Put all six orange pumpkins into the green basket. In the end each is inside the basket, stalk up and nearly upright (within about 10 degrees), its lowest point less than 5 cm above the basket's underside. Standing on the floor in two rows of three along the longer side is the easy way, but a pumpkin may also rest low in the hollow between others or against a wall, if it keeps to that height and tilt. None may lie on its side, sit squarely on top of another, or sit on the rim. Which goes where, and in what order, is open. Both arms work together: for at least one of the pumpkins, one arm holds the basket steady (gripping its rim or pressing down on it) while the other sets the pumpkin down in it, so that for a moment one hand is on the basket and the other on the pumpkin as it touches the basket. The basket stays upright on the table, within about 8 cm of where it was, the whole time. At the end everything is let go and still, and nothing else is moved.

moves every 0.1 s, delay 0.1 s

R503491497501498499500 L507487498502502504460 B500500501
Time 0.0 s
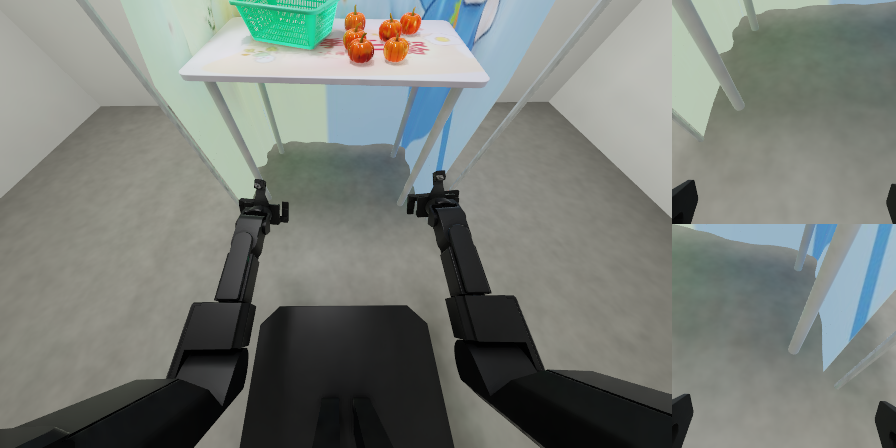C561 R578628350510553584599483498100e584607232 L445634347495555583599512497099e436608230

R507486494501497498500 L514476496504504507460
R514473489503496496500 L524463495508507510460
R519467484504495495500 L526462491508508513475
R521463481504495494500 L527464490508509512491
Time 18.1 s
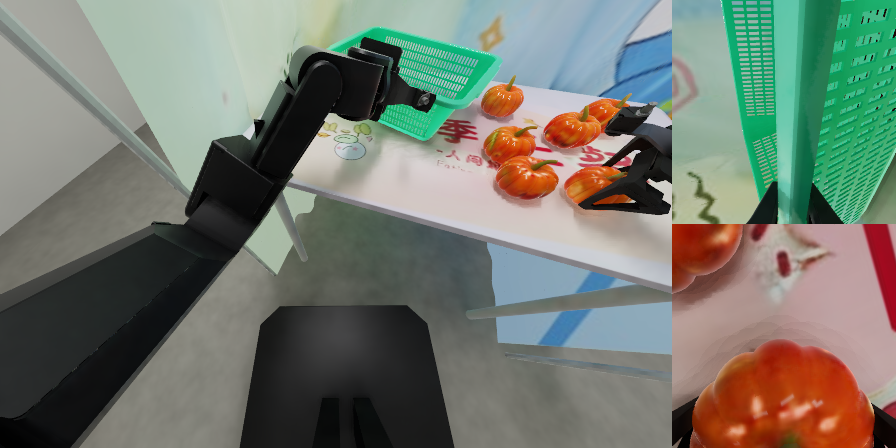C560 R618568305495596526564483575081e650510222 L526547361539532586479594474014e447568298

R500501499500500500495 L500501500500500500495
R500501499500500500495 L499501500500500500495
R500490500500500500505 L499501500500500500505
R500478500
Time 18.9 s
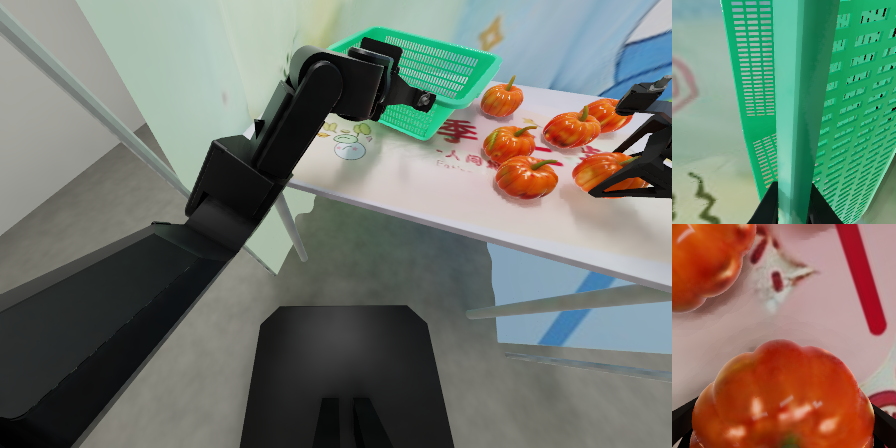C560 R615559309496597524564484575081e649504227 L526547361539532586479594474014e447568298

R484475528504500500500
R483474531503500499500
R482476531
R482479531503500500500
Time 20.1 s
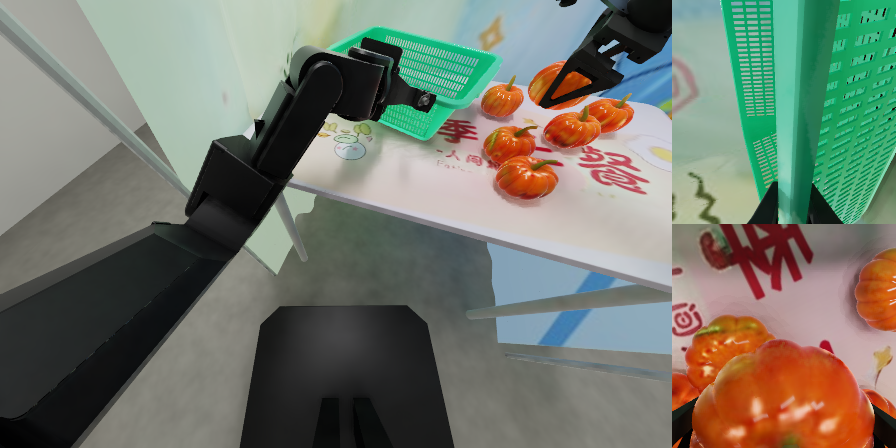C560 R594541342498595530565479573081e632480261 L526547361539532586479594474014e447568298

R479484534503501500500e474483527
R480486531 Le497496502
R481489532502501500500 Le497496502
R480489534
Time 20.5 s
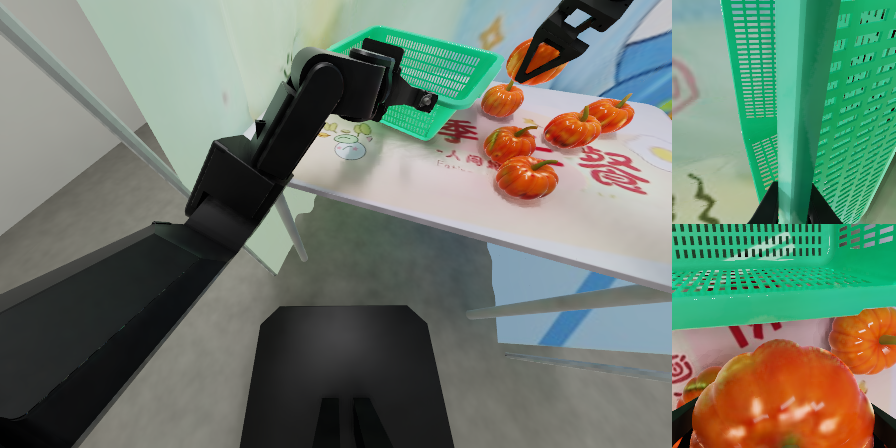C560 R587538355500595531566477571081e622475272 L527547360540532586480595474013e447568298

R477487533503500500500 L497500502
R477488534503501500500 L497500502
R478491532 L498500501
R481492530502501501500 L498500501
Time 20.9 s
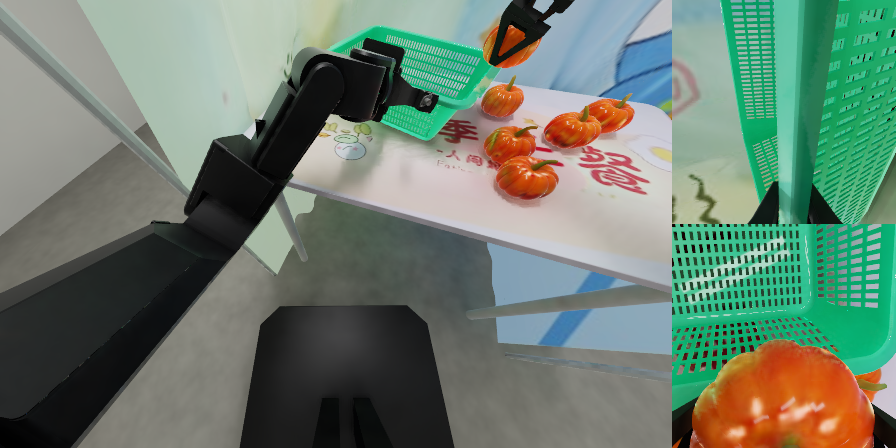C560 R579536367501595532567475570081e612473281 L527547360540532586479595475013e446568299

R485492522503501501500
R487494518503500502500
R488497515
R488498514
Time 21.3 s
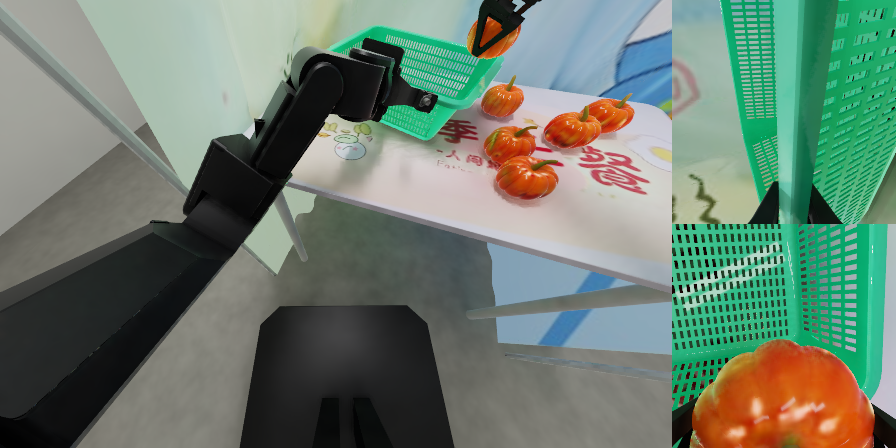C560 R576536374502594534567474569081e605474287 L527547360540532586479594475013e446567299

R488497511
R489495510
R490496508
R490496508501500501500
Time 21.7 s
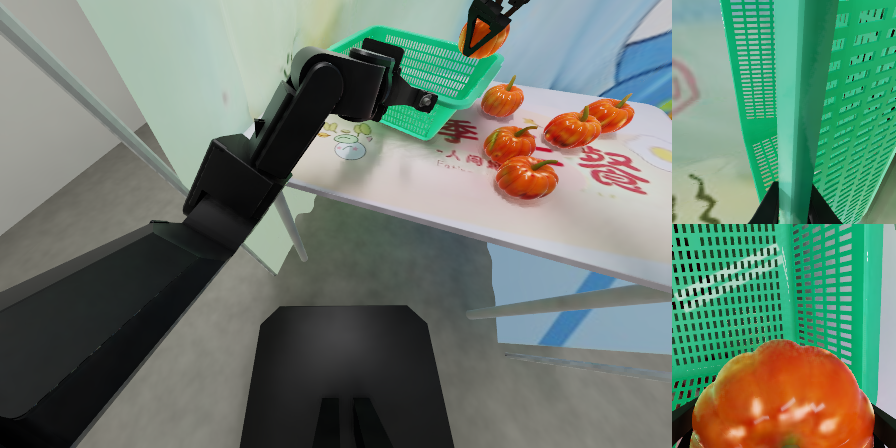C560 R574537377502594534568474569081e602475291 L527547360540532586479594475013e446567299

R489496508
R488496508
R491496505
R493495502
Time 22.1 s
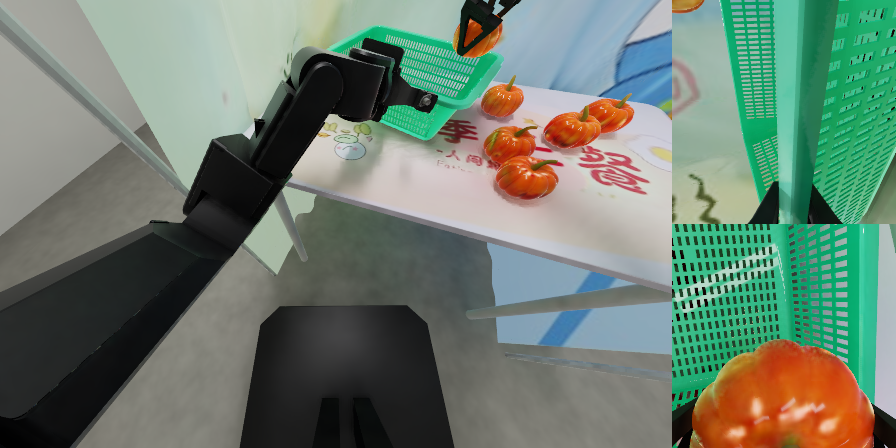C560 R572538379502594534568473569081e600476292 L527547360540532586479594475013e446567299

R494494501
R494494501
R494494502
R494494501
R496496501
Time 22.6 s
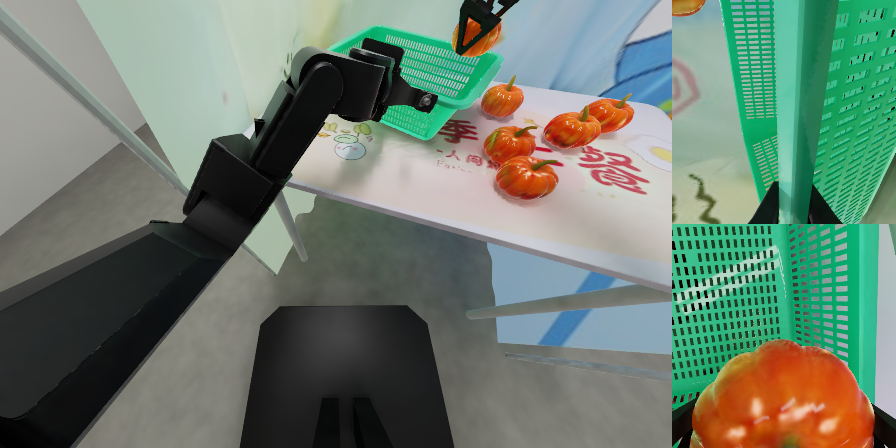C560 R572537380501594535568474569081e599476292 L527547360540532586479594475013e446567299

R496497500
R497498500
R498498500
hold
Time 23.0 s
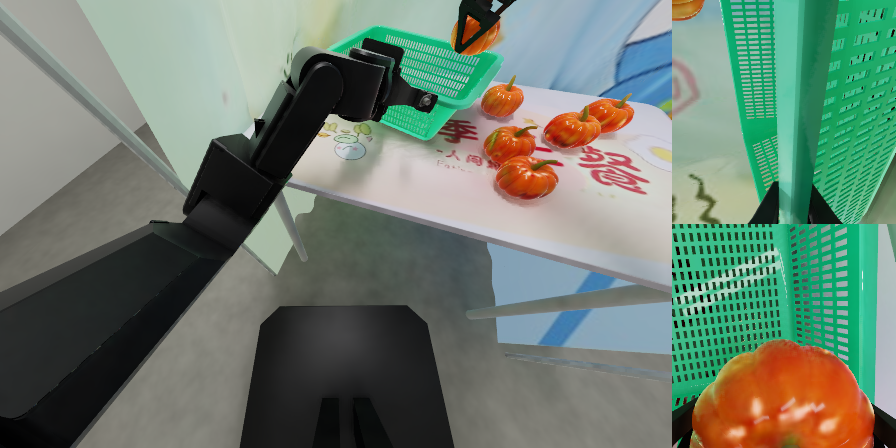C560 R571537380501594535568474569081e599476293 L527547360540532586479594475013e446567299

hold
R500515501
R501530502499500499500
R502543499497500498500
R503546498496500498500
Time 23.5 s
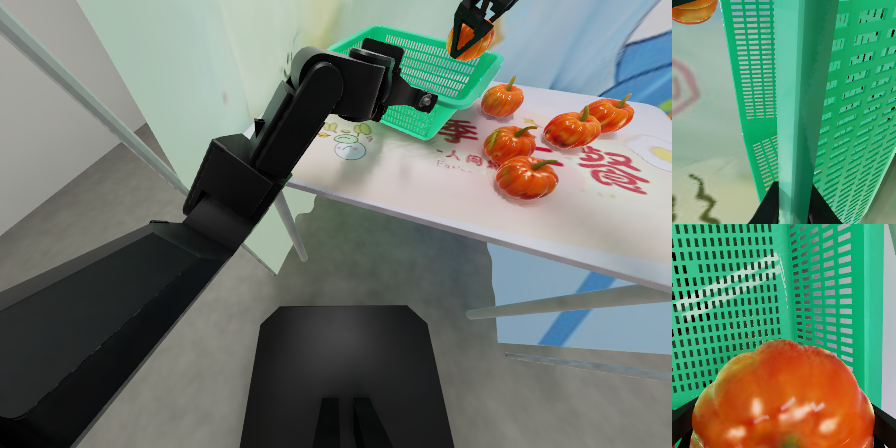C560 R571544381500593536568474568081e599479294 L527547360540532586479594475013e446567299

R502538497496499498500
R501536497497499498500
R502538498
R503536496
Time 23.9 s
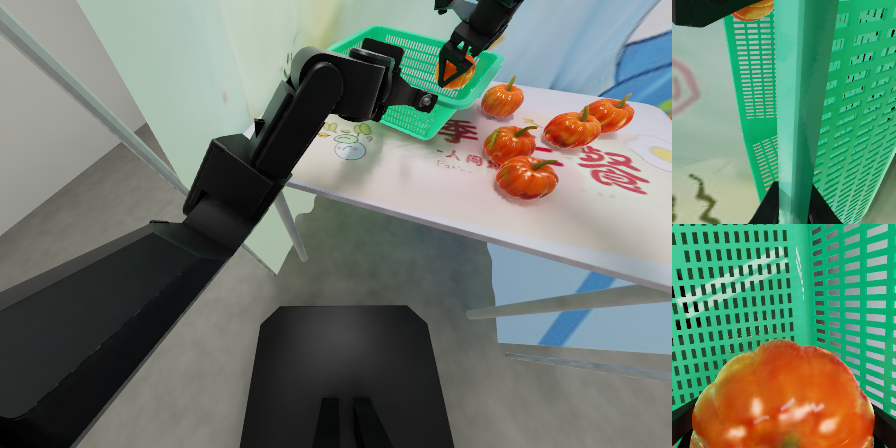C560 R571556382500594534568475569081e598485298 L527547360540532586479594475013e446567299

R503532495498499498500
R501525495e493503505
R501523495e491502505
R501516494497499497500
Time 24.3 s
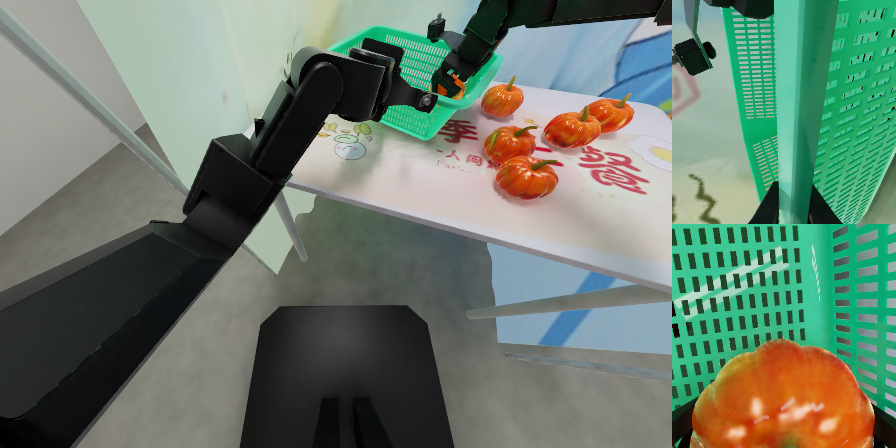C560 R571566382501594534568475569081e597488300 L527547360540532586480595475013e446567299

R501509495
R501507496
R501507496
R501507496499499499514
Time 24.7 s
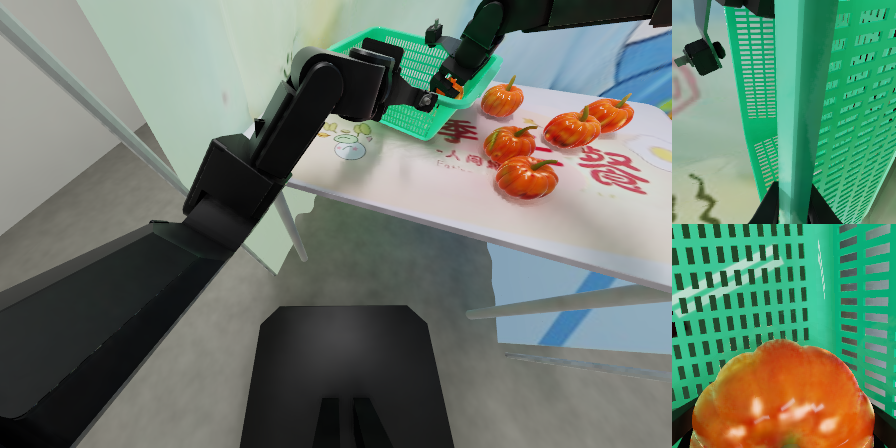C560 R571566382501594534568475569081e596488300 L527547360540532586480595475013e446567299

R501507496499499499508
R501506496
R501504498
R500502499
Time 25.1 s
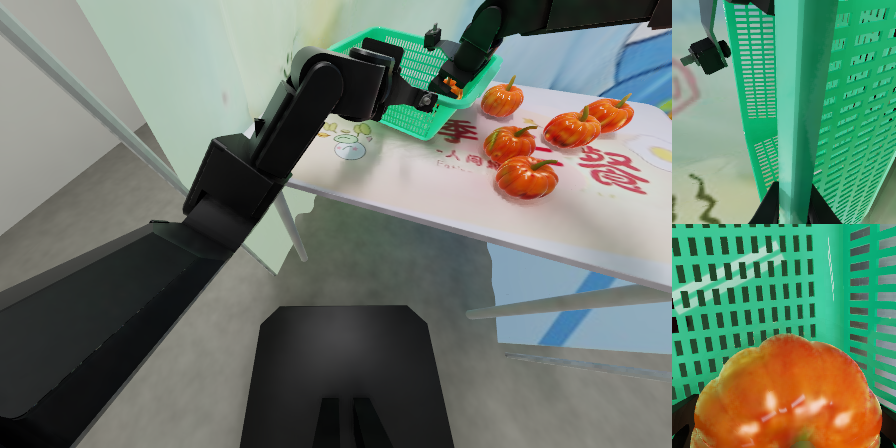C560 R572567381501595533567475570089e596488300 L527547360540532586480595475013e446567299

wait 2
R498488499
R497474499
R497458501
R498444505504500502500
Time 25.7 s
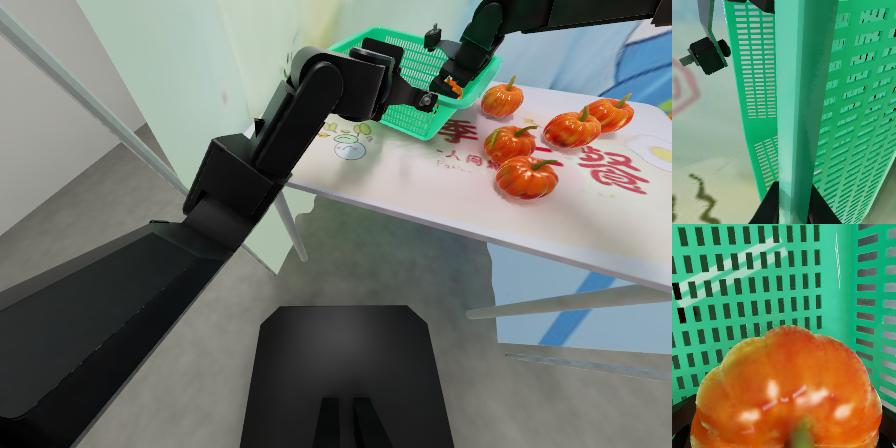C560 R572563379503596529567476571089e596485299 L527547360540532586480595475013e446567299

R499438507507502505511
R502439506507503506511
R520444500507506511507
R534448497508509516500
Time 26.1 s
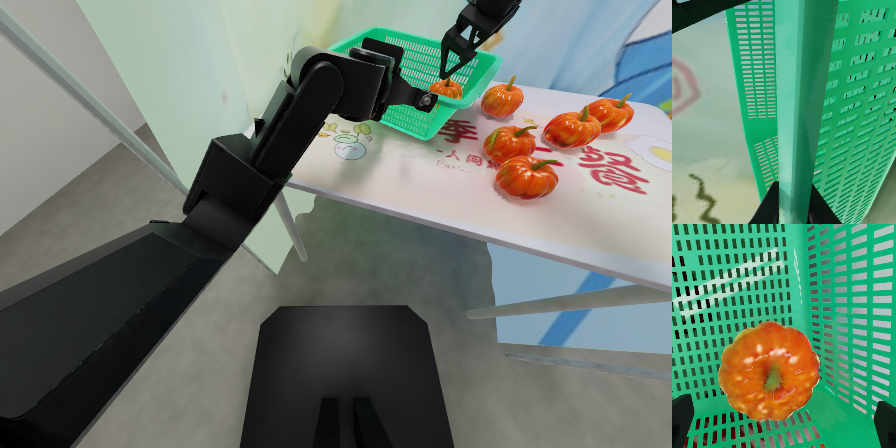C560 R570543380496593535570478568099e600478293 L527547360540532586480595475013e446567299

R546467493506509514500
R543483492504507511500
R535492492503505511500
R521492495503503507500
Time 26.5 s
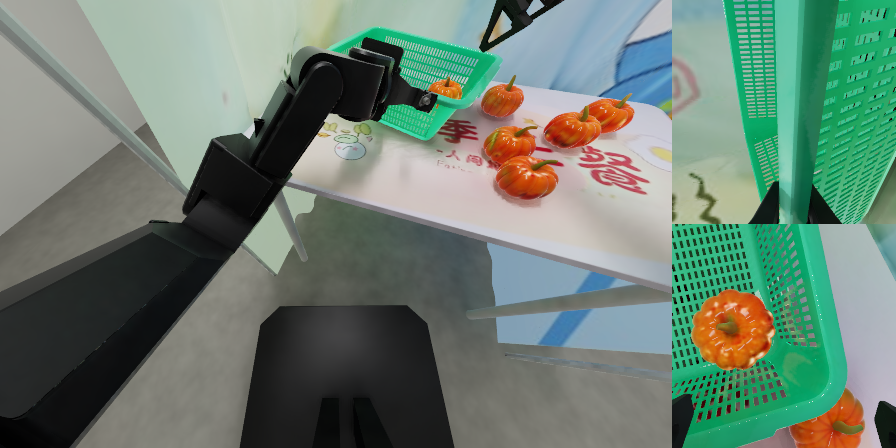C560 R587536377485590540580487559099e612478284 L527547360539532586479595475013e446567299

R524497495502504507500
R527502494502504509500
R538505493502507511500
R531505495500506507500
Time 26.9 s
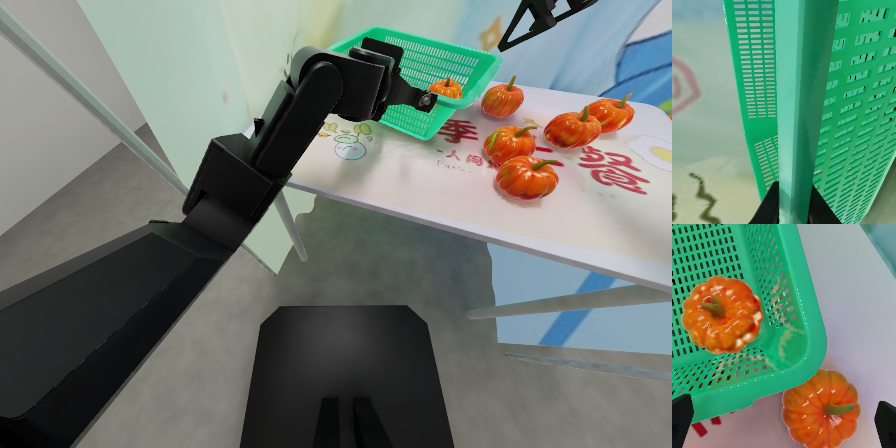C560 R595538374477588542583495556099e619481280 L527547360539532586479595475013e446567299

R527508496500505506500
R527507499501505508500
R536512496500508508500
R537508498501508506500
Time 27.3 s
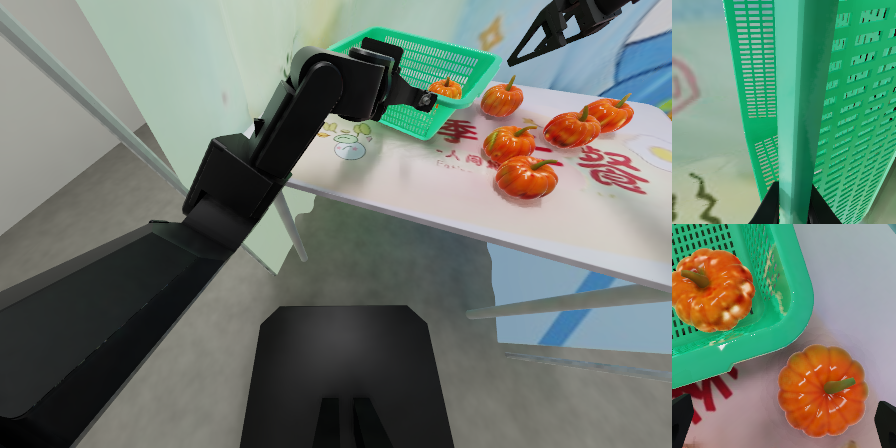C560 R603545372471587541585504552099e623485278 L527547361539532586479595475013e446567299

R526505499501506505500
R519505502501506505500
R517506501501505504500
R518504500501504503500
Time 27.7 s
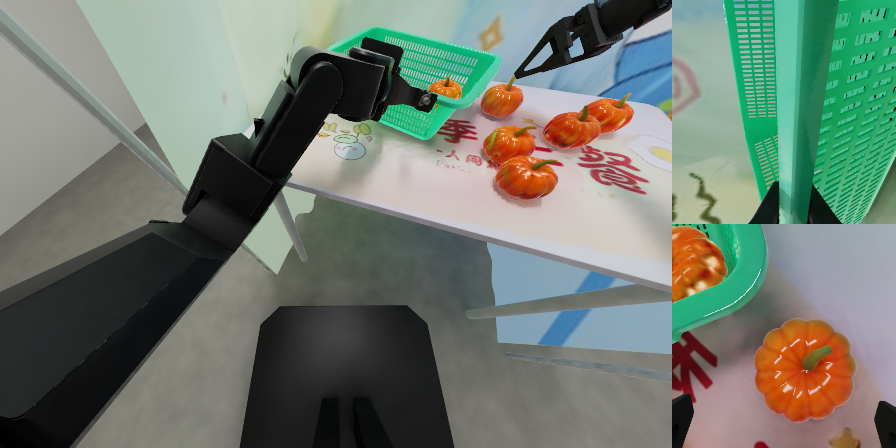C560 R607549371469586541587509549099e626489277 L527547361539532586479595475013e446567299

R517500501501504503500
R516499502502505503500
R515499501502504503500
R515500500501504503500
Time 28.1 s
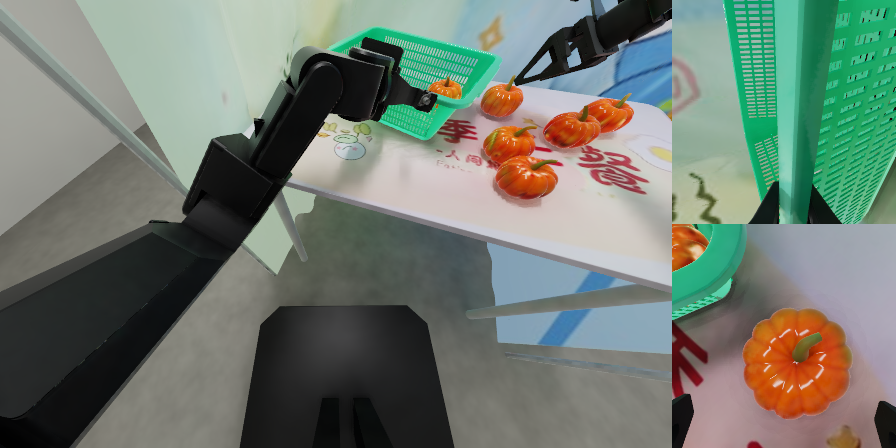C560 R609552370467585541587512547099e627491277 L527547361539532586479595475013e446567299

R516500501501504502500
R514497502502504502500
R513494502502504502500
R511493502502503501500
